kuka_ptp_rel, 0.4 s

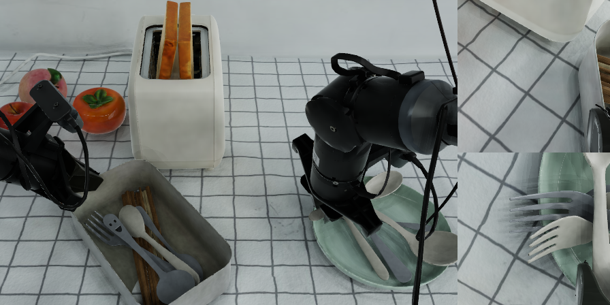R joints 29 122 -90 -17 52 101, 420 -115 41, 26 -10 -96, -84 -51 -17, 17. L joints 3 115 -69 -65 39 104, 452 199 56, 41 -53 -74, -79 -62 1, 2. Camera 12 30 520, 73 -2 -68, -1 -100 2

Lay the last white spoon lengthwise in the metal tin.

R: PTP_REL {A1 -0.19, A2 -1.64, A3 -1.65, A4 0.79, A5 2.98, A6 -1.35}
R: GRIP(0.0)
L: GRIP(0.0)
